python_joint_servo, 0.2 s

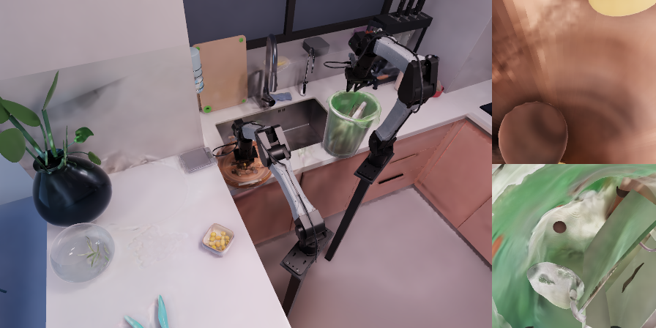R joints -30 81 78 -76 0 18, 236 -387 196, 17 -10 -98, -74 -67 -6, 29. L joints -25 163 129 -51 0 10, 480 25 -124, 8 -4 -100, -57 -82 -1, 24. Camera -139 727 969, 43 -49 -76, -75 -66 0
right.servo_j([-0.528, 1.410, 1.355, -1.321, 0.001, 0.312])
right.gripper.move(0.029)
left.servo_j([-0.441, 2.843, 2.259, -0.897, 0.002, 0.167])
left.gripper.move(0.024)

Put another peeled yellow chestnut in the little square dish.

left.servo_j([-0.440, 2.847, 2.272, -0.907, 0.002, 0.167])
left.gripper.move(0.019)
